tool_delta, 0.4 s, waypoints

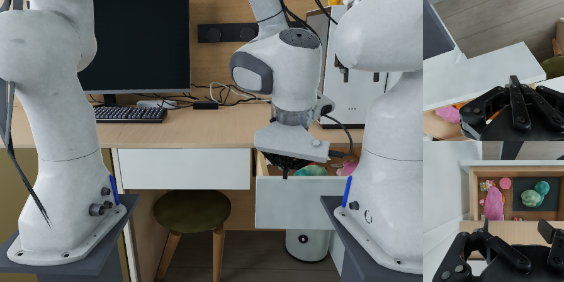R 426 145 871, -1 97 -22, -100 1 7, 80. L 174 332 670, 7 94 35, -93 -7 37, 0. Camera 348, -1 34 94, 100 3 0

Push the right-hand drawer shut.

R500500500500500500499 L518504534502497498500
